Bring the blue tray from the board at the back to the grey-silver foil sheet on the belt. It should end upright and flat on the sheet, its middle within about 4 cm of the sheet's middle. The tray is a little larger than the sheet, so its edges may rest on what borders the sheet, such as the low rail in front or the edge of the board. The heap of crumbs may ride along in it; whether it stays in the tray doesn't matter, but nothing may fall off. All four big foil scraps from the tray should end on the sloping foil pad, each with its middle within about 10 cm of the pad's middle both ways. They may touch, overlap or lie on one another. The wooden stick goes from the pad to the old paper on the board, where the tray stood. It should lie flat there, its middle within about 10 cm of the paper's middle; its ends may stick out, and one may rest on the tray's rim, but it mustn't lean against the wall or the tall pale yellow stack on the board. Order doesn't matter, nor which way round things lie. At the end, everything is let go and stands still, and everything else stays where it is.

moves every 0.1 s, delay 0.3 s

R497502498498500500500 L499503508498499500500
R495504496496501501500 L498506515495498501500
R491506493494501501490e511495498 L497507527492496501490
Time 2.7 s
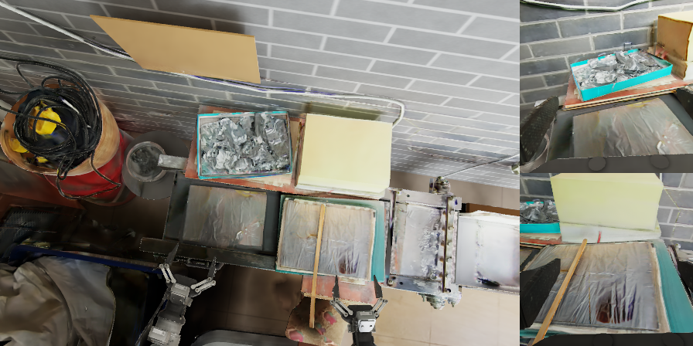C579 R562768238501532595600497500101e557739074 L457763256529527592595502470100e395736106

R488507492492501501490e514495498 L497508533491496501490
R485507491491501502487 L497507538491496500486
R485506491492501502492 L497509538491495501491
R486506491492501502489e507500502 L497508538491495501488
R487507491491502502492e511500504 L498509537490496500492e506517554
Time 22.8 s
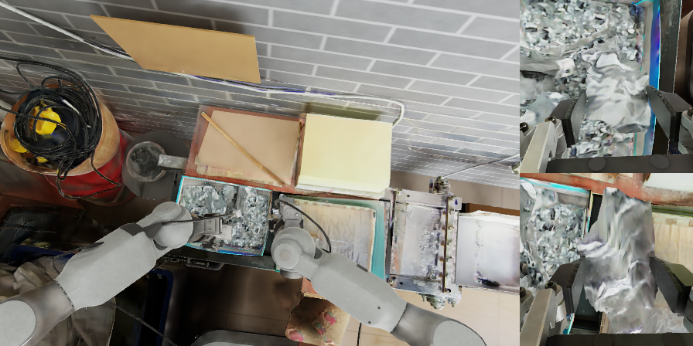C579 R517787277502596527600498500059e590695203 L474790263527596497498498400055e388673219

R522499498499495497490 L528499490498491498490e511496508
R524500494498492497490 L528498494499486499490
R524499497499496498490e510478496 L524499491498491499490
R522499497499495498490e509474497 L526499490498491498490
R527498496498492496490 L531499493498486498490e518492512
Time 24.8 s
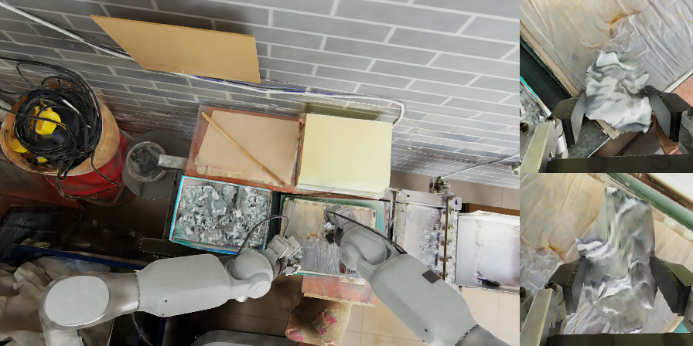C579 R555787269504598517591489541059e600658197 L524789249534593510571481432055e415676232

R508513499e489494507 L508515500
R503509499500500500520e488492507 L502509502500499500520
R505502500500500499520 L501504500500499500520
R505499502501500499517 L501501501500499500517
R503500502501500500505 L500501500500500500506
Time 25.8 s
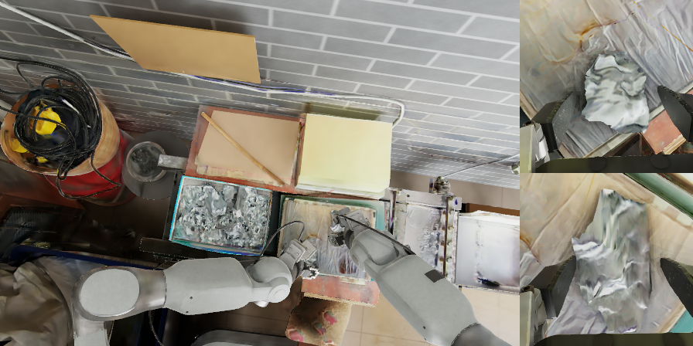C579 R562793268504598517590489541077e596653198 L534795247535593511573480435074e424682234

R501476500 L500477501
R493472503500496501500e491473496 L494471505500497500500
R485475503501492503500e487472499 L486472507499494501500
R479487505502486504500 L475484510498491502500
R476499505502483506500 L469494513498489502500e475500493
R483504502500490504500 L478500509498493501500e482504495
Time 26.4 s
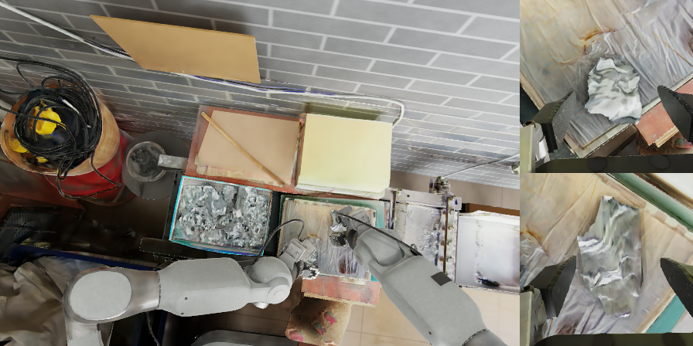C579 R560785268502598518589490545077e595648197 L532788247534593511576480438074e422678234

R484503503500490504500e483494509 L479500507498492500500
R476503505501485506500e480494511 L473500509497490501500
R487502505501490503500 L477501509498492502500
R487503505501491503500 L478501510498492502500
R476504505502485506500 L472501513497489502500
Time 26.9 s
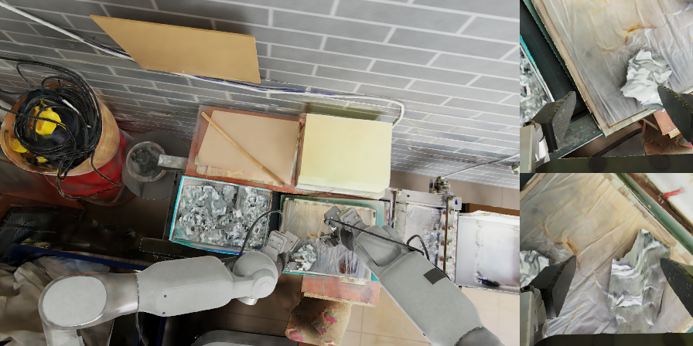C579 R549784270488597519576497565077e591644198 L519786252530595512585480451074e413677232

R483503503501490504500 L478500512499492501500
R484503504501490504500 L479500512499491501500e485508493
R475503506502485506500 L473501513497488502500e483511492
R470504506502483507500 L468501518496485502500
R470504505501483506500 L470500520496484502500
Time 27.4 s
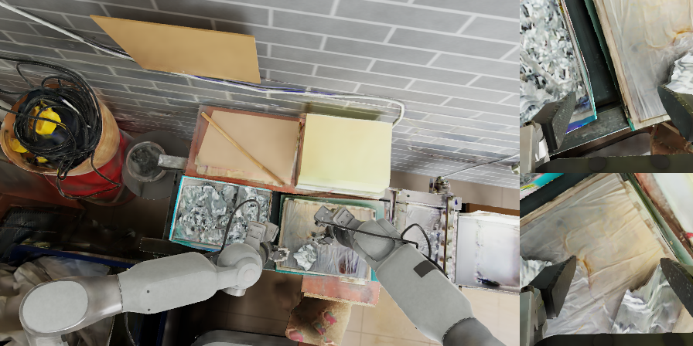C579 R540785272478596518562500579077e587646202 L508786257525596513592481465074e406676229

R468504503501485506500 L470500521496483503500
R467505502502486506500e495520509 L470501523496483503500e489516493
R466505499502487505500e496520508 L472500525497483503500e490521493
R463504497501488506500 L474502523495482502500
R461504495501488505500 L476501523495482502500
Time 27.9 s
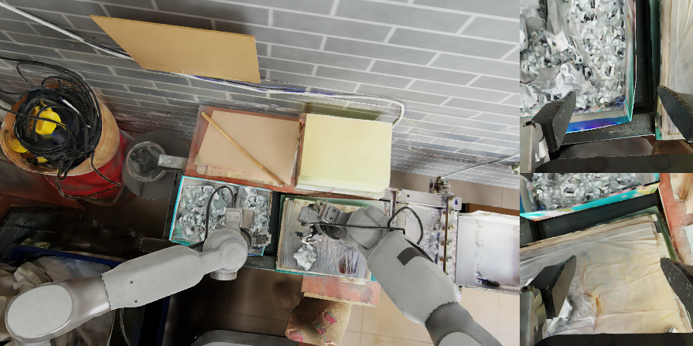C579 R526787273463592512537503593077e583652207 L493787266517598511598484491074e400679226

R462505493501490504500 L474500526496482503500e499519497
R475503495500494503500e499514503 L485500516498489502500e498524495
R475503494500494503494e501517502 L487501514498489501500
R470504495501493504494 L481501518496486502500
R473502494501494503495 L484500517497489502500e503515498
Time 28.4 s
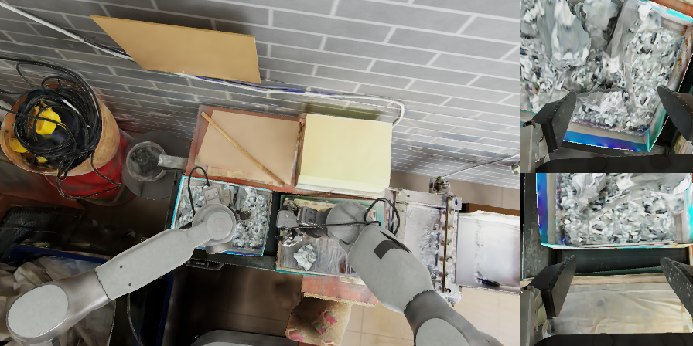C579 R509789271454589505517503598077e578659211 L480788277508599508597490520074e398687224

R477503495500493503500 L485501515498489502500e503520497
R478504497501492503500e496518503 L488504510497489501500
R476506497501493503500e497521503 L486503512497489501500
R484503498500496503500 L491501508498493501500
R488502500500495502500 L491502506499494501500e502515497
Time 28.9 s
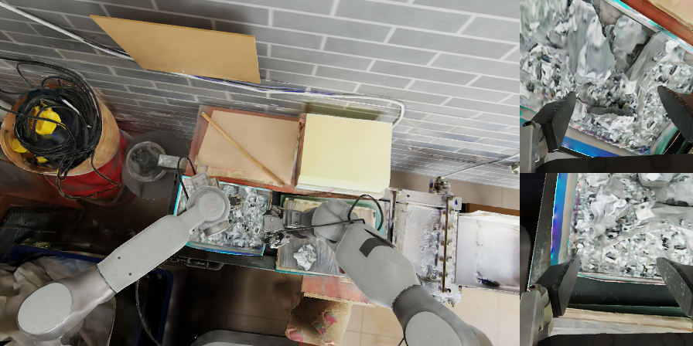C579 R498791268450587501505502600072e576665213 L472789284504600504592495539074e399694223

R488503501501495502500 L492503505499494501500e503518496
R487503501501495502500e498516501 L494504504498494500500
R491503500500495502500e501517500 L495503504498495500500
R490502501500497503500 L494502504499495500500
R492502502501497502500 L493502504499495501500
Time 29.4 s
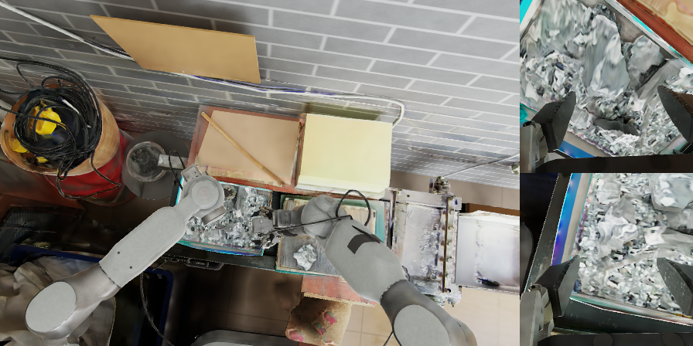C579 R490793267447585496495501600072e573672214 L466790287501600501586499550074e401699223

R491502500500496502500 L494502503499496501500e503511498
R492502501500496502500 L496501503499497500500e503512497
R495502502e501510499 L499502501
R497500501e504507498
R498498500
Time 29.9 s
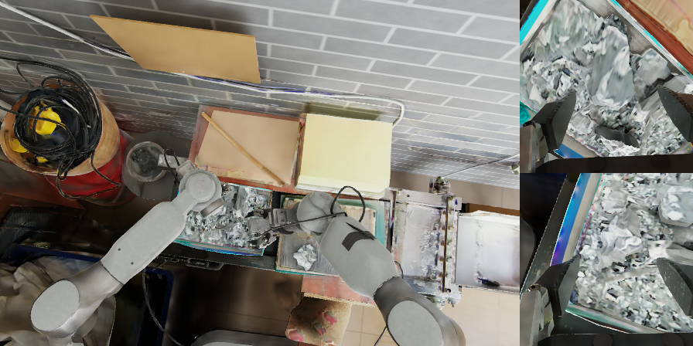C579 R487794267444583493488501599072e572678215 L463791289500600499582501557074e402701223

hold
hold
hold
hold
R496505499 L500505499
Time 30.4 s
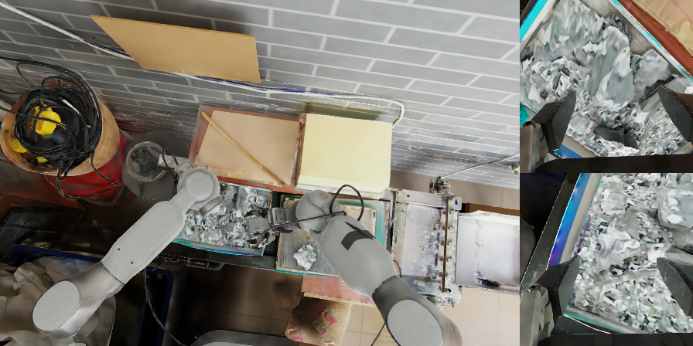C579 R486794267444582492487500599072e572680214 L463791290500600499582500557074e402703222

R493509499 L500511499
R488516499 L500519498
R486519500501499500500 L500524498
R485520499e491526499 L499525497e506518495
R486519499e493527498 L499524497e506519495
R487515499 L501520497
R490512500 L501516499
